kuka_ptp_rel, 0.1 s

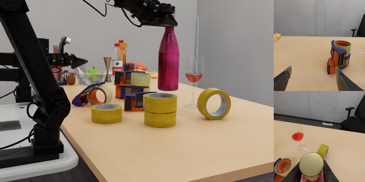R joints 14 65 65 -19 2 -1, 385 -217 316, 91 20 -37, 22 -98 0, 32. L joints -1 3 1 1 -1 0, 251 304 170, 100 1 -5, 1 -100 0, 73. Camera -103 -1048 288, 41 89 -18, 91 -42 0

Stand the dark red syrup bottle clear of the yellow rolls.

R: PTP_REL {A1 -2.10, A2 0.67, A3 0.00, A4 0.58, A5 -0.30, A6 -0.05}
R: GRIP(0.0)
L: GRIP(71.8)
